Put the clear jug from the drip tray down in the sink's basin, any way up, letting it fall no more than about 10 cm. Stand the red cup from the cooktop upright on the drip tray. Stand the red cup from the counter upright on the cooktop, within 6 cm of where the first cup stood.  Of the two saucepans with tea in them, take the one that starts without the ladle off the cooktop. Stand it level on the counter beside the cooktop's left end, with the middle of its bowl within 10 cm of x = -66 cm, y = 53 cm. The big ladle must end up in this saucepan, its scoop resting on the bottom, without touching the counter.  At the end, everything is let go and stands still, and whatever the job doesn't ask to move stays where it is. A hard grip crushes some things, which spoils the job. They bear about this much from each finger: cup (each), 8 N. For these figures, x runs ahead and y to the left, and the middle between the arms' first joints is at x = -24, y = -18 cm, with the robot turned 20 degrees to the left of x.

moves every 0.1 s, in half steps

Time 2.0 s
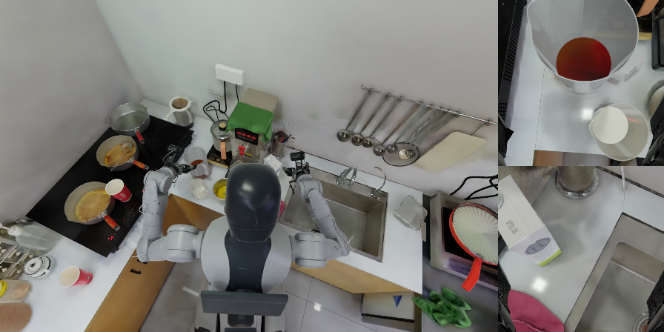C559 R567766408493556583599497511121e609777305 L419764411525559577595500470121e395773300

R488502498498496500500
R476504499498494498500
R452508498496486498500e519476521
R432512495492480497500e522470531
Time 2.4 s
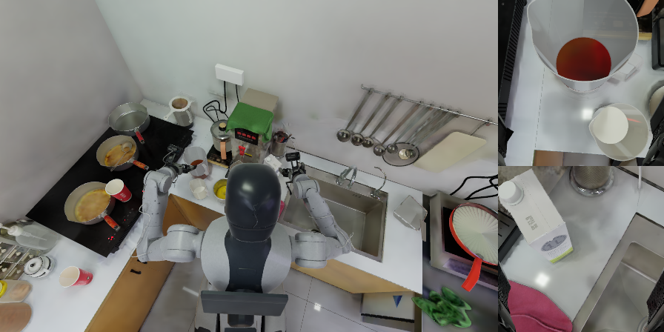C559 R560767407487558580598497518121e609775307 L419764411525559577595500470121e395773300

R436512498493480493500
R434510497495482493487
R428510495495480495487e501480540
R426510492495480495491e505474543
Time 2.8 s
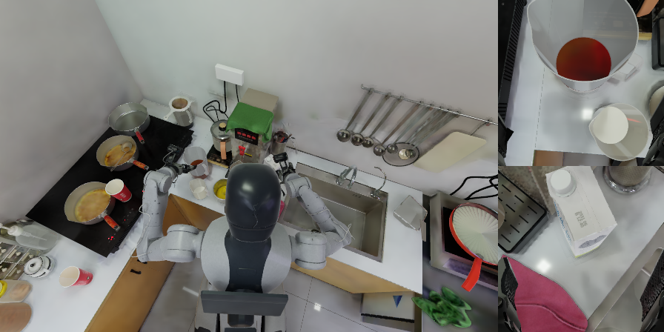C559 R547770406479562576595496531111e610772314 L419764411525559577595500470121e395773300

R434510493495482493480
R431510491495482495481
R427510490497480496488e488482543
R427510490497480496478e492472547
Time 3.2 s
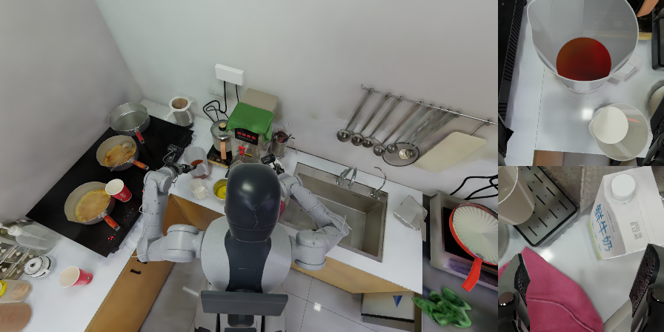C559 R531773404470566569589493545088e607769323 L419764411525559577595500470121e395773300

R433510491495482493480
R430508493495482495488
R426508492495482495478e473478549
R427510490495482493479e477470551
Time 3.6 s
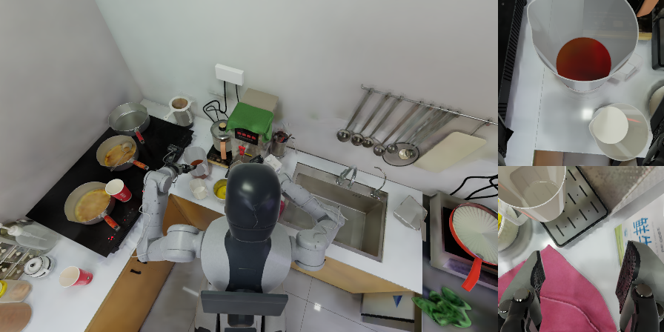C559 R517776401465570562583492556060e602766332 L419764411525559577595500470121e395773300

R430508493497482494487
R426510494497484494487
R424512494495484493489e461472549
R424512494495482495493e463464550
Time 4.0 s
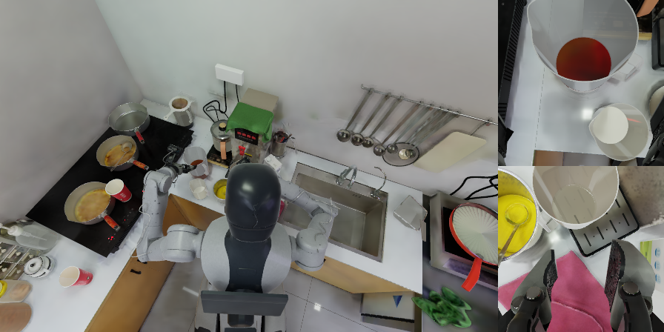C559 R502779400461574555575491566043e595762341 L419764411525559577595500470121e395773300

R435510506495484493500
R440512508495488493500
R449510507495490495500
R457508505495490495500e476462531
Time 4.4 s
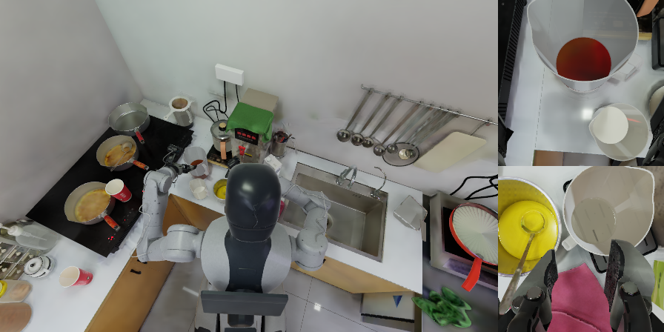C559 R491781401459578548569492572042e587759348 L419764411525559577595500470121e395773300

R467506504497494496500e488456529
R482506512
R487510510
R491512509
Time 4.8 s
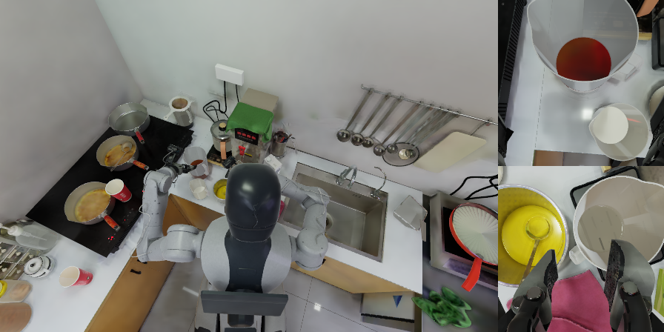C559 R487783402460579547567491573042e585754351 L419764411525559577595500470121e395773300

R491510507500498500500e503478510
R491512505e503474510
R499508510
R497510508
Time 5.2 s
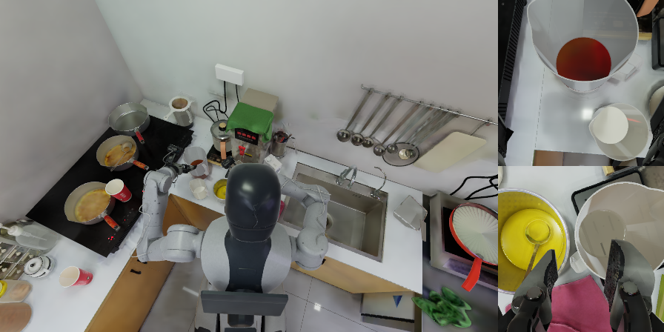C559 R485785403459579546567491574042e585751352 L419764411525559577595500470121e395773300

R495508505
R496504501e499486506
Re501486506
R503498504
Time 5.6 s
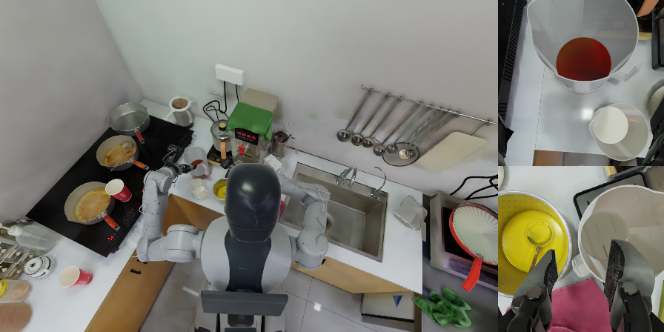C559 R484786403459579546566491574042e584750353 L419764411525559577595500470121e395773300

R503500504
hold
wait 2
R490524513498498498500
R481542524
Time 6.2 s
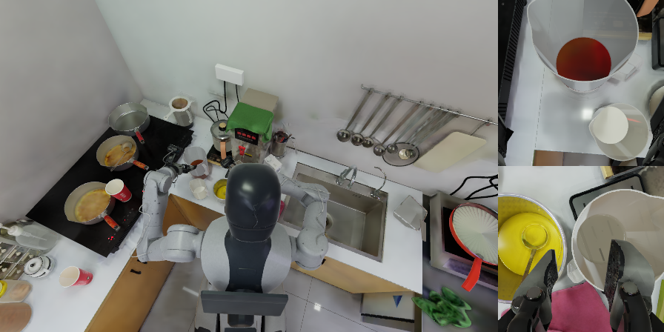C559 R484788406460579546566491574042e583750353 L419764411525559577595500470121e395773300

R482536516
R482530512
R482530514
R485528508
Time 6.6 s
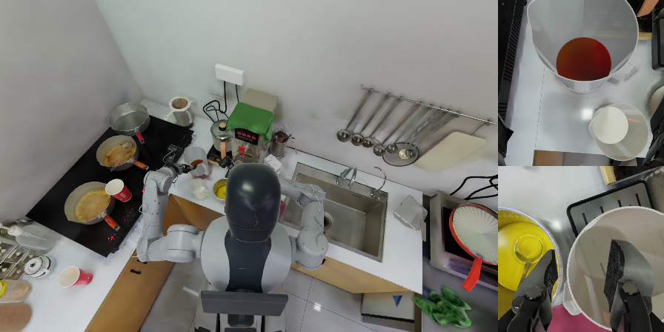C559 R481794409460579546566491574042e580752353 L419764411525559577595500470121e395773300

R490514501500500500460
R494502497500498500460
R496500498500498500472
R498500498500500500489
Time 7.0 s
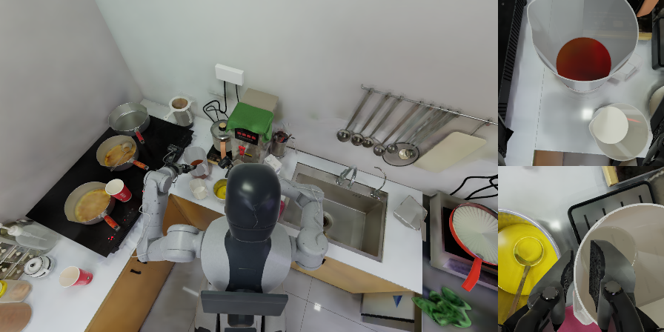C559 R480795410460579545566491575012e579753353 L419764411525559577595500470121e395773300

R498500498500500500489
R498500498500500500489
R497476490
R496452481
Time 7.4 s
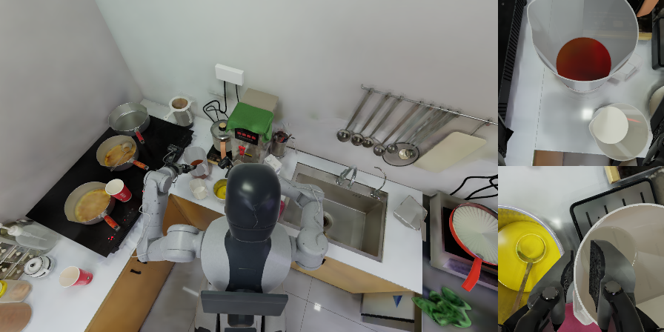C559 R480793408460580545566491575012e579752354 L419764411525559577595500470121e395773300

R497458492
R498482500
hold
hold
R522498485500498500490
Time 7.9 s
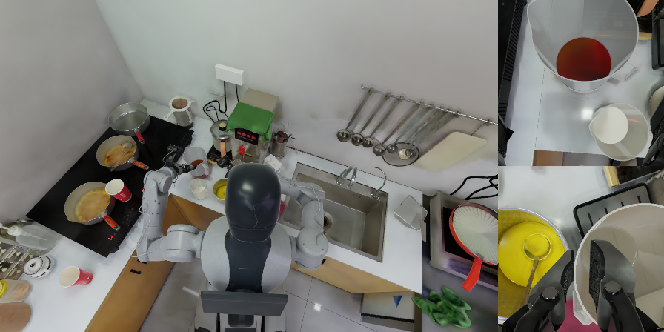C559 R480789407459579545565490575012e580750354 L419764411525559577595500470121e395773300

R544496469500494500490
R559498463498494500490
R563498462500494500490
R563500462500494500490
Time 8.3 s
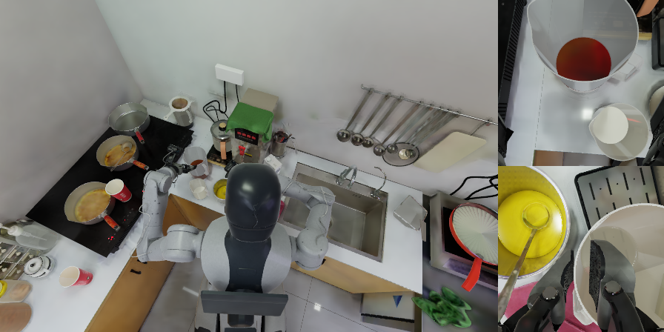C559 R491789399457580543561491579012e592751349 L419764411525559577595500470121e395773300

R567500464500494500490
R567500466500494500490
R567500466
R569502469500496500490
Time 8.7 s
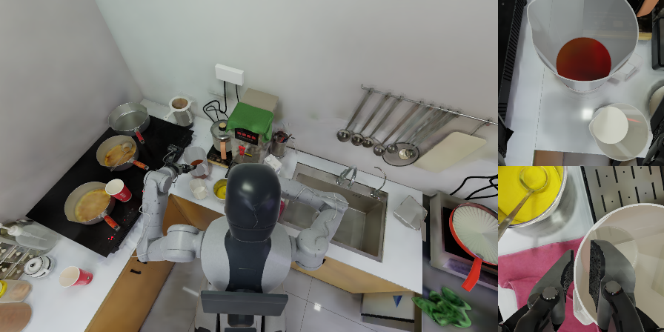C559 R503789391455580541557491581012e605750341 L419764411525559577595500470121e395773300

R570502471500494500490
R572502475
R572502475500498500490
R574502475
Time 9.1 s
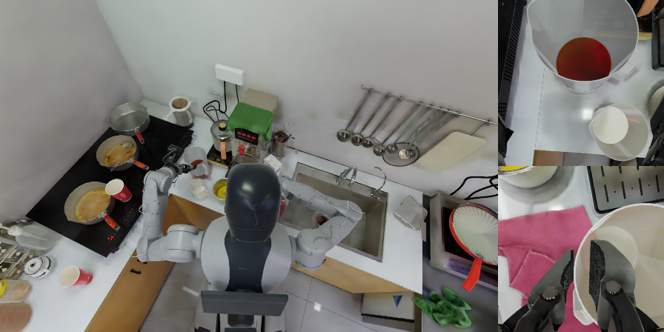C559 R516789385453579539554491584012e617747329 L419764411525559577595500470121e395773300

R576504478500498500490
R575504480
R577506482500500498490
R577504484
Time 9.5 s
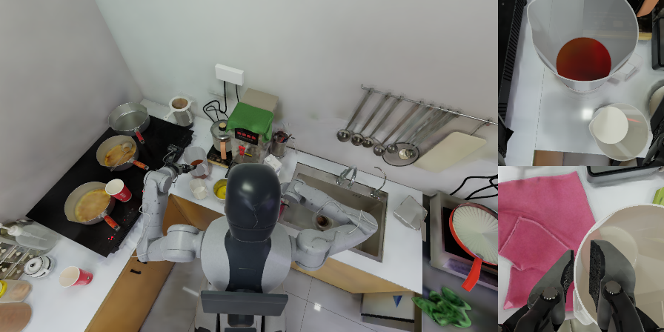C559 R530790381452579538552491585012e627741315 L419764411525559577595500470121e395773300

R577506484
R578506486
R578508486
R578508488
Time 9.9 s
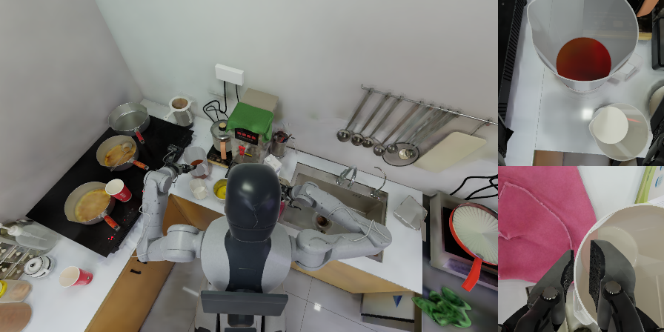C559 R544791378452579538552491585012e633733301 L419764411525559577595500470121e395773300

R580510490
R580510490498506498490
R580518490498508498490
R576522490500506500490
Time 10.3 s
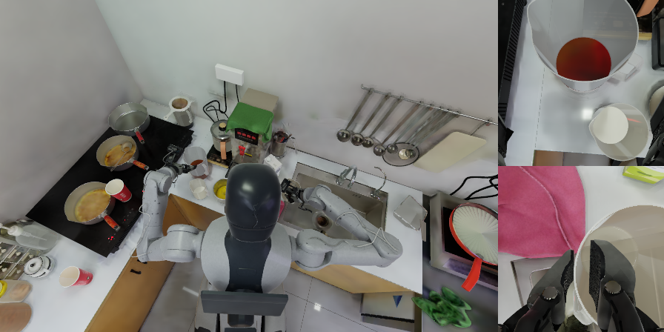C559 R558793376453579539553490584012e634725289 L419764411525559577595500470121e395773300

R576526490498508498490
R572534489498508498490
R568542489498508500490
R566546486498508500490
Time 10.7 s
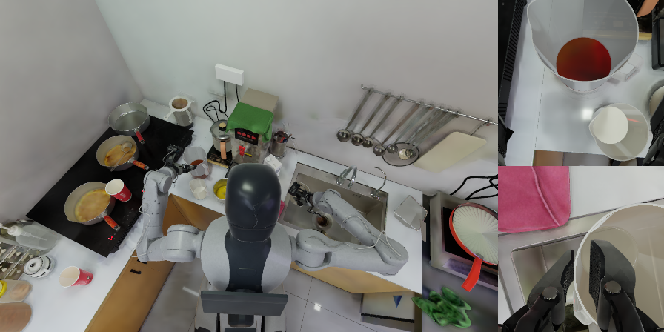C559 R572799374454579541557490582012e634720282 L419764411525559577595500470121e395773300

R558552489498508498490
R552560491498508498490
R545562492498508500490
R539566493496506499490
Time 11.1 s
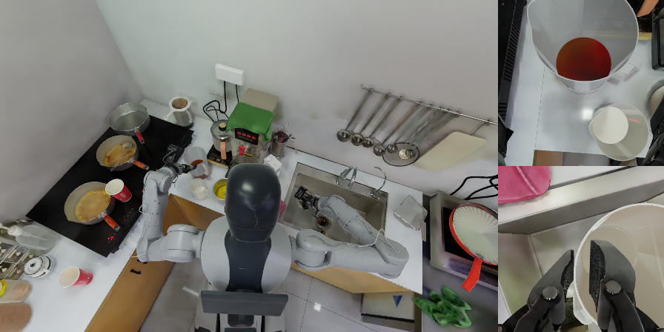C559 R582811373457579543561490579012e634720281 L419764411525559577595500470121e395773300

R529570496498506500490
R523570497
R519574494498504502490
R517574496
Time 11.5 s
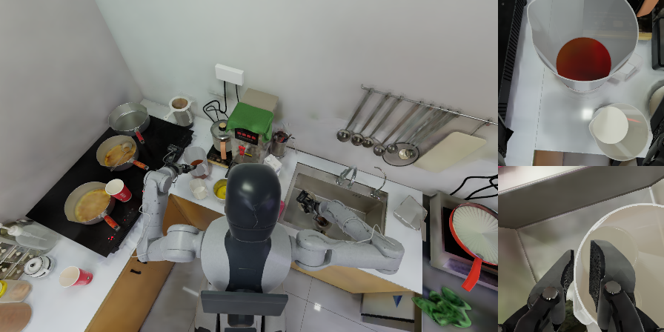C559 R587824373458579545563490577012e634724286 L419764411525559577595500470121e395773300

R515574496498504500490
R510574497
R508576497
R506576497498502500490
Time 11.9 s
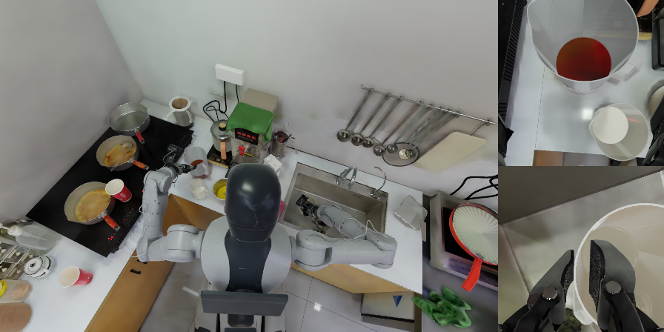C559 R590839373459579545565490575012e634731291 L419764411525559577595500470121e395773300

R504572497
R499564496
R498554498
R498544498
